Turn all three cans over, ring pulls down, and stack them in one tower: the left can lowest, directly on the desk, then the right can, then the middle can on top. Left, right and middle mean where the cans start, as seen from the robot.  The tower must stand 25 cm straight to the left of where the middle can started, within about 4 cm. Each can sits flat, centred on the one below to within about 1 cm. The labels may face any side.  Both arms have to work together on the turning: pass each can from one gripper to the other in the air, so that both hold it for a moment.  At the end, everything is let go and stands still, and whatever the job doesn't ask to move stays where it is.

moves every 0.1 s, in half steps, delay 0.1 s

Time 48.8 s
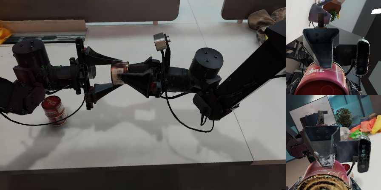C547 R487586346401489505500534594052 L490589347599504516498407536052

R500498502500500500514 L504504500
R500498502500500500505 L504504500
R500500500500500500519 L502504502
R502510500496500498515
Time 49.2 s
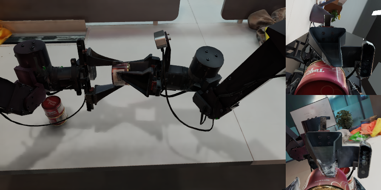C547 R487584346401487504500531595068 L490590347599505516499407538052

R510510500496500498524 L490498502
R518512499496500496516 L480498501
R530512499494500492508 L464500498502502510490
R538512500495498486500 L454500496503502520490
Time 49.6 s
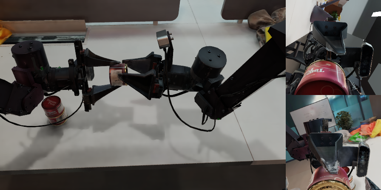C547 R489583346401487505501531595087 L487590348598508517501407538052

R544516502493498480500 L444504493502504534490
R548520500491498476500 L438512491500504542490
R552524500491498474500 L431520483498506546490
R552526500491498474500 L429524479498504546490
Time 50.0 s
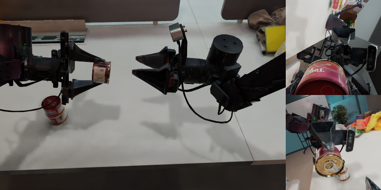C547 R499582347400499507506531595087 L475591349594531517523410537052

R548526500491498474500 L427522479500504546490
R546522500491498476500 L427520481500506546490
R542522496491498478500 L429520483500506544490
R536520492491496480500 L431522483498506544490
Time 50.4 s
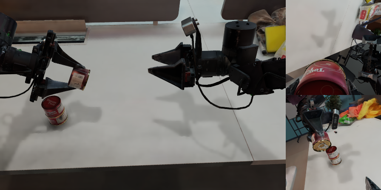C547 R508583350401513509512531594087 L460595347580557516549421536052

R527518489491496484500 L437522485500504544490
R519516487491496488500 L441522487500504544490
R509514486492496494500 L446522490498504544490
R504512490492496498500 L450520492500502542490
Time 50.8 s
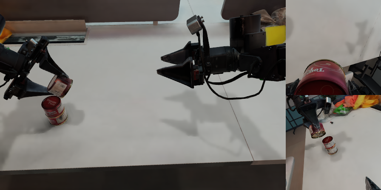C547 R511584349403521508515531594087 L446600346558580515573441534052

R502510492494496500500 L468514493499502528490
R502508492494496500500 L476512495499502528490
R500508492494496500500 L478512497499502530490
R502510492492496500500 L480512499499500526490
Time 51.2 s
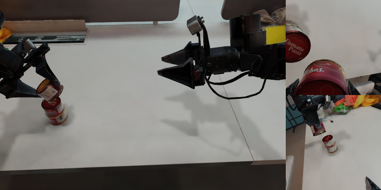C547 R511584349403522508515530594087 L441603345544589515582454533052

R502510492492498500500 L482512499499498526490
R500510492492498500500 L486510499499498528490
R500510492492496502500 L488510501501500528490
R502510492494498502500 L490506502501498518490
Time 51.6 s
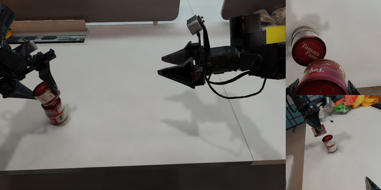C547 R511584349403522508515530594087 L438605345528595515589469532052

R502510492494498500500 L492506504501498524490
R500510492492496500500 L492510502500498536490
R500510492492496500500 L492508502499498528490
R502508492492498500500 L490504502501498528490
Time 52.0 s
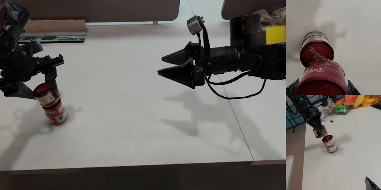C547 R511584349403522508515530594087 L438607346512598515594484531052

R502510492492498500500 L490502502501498532490
R502510492492498500500 L494500500501498530490
R500510492492498500500 L490500498499496524490
R500510492492498500500 L490498498499496514490
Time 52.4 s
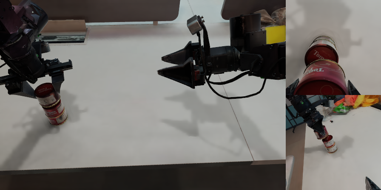C547 R511584349403522508515530594087 L437608346496599516595499531052

R502510492492498500500 L492498498498498508490
R502510492492498500500 L494498498
R502510492492498500500 L494498498
R502510492492498500500 L494496496
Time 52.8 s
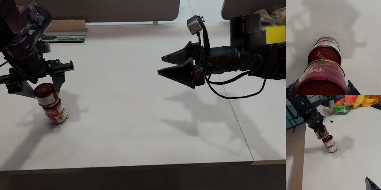C547 R511584349403522508515530594087 L437608347494599516595501531052

R502510492492498500500 L494498496
R502510492492498500500 L494498498
R500508492494498502500 L494496498
R500506494 L494496498
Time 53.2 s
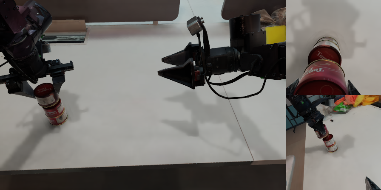C547 R511585348403522507514532594087 L437608346494599516595501531052

L494498498
L494498496
L494498496
L494498496
